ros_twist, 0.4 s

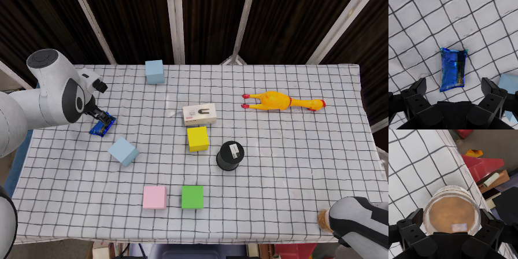R 219 -500 60, 0 0 -100, -87 49 0, 85. L 572 324 85, 0 0 -100, -50 -87 0, 85. Camera 223 -22 838, 37 -1 -93, 0 -100 1

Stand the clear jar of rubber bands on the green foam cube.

right_twist: {linear: {x: 0.000, y: 0.001, z: 0.000}, angular: {x: 0.02, y: 0.00, z: 0.00}}
right_gripper: {position: 0.041}
left_twist: {linear: {x: 0.000, y: 0.000, z: 0.000}, angular: {x: 0.00, y: 0.00, z: 0.00}}
left_gripper: {position: 0.085}
